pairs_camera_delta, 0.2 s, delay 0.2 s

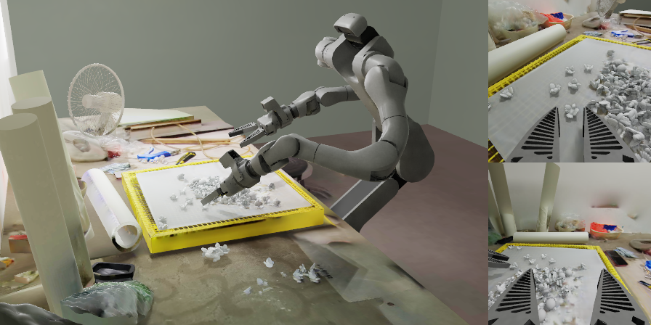R -30 -90 2163, -88 45 -17, -35 -34 87, 119. L -120 128 1916, -63 45 64, 58 -28 76, 44. Camera 867, 0 -94 -34

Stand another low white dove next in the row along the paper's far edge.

L: position x=-11 y=+13 z=+15 rotation rx=+0.0 ry=+0.0 rz=+0.1 grip=+1
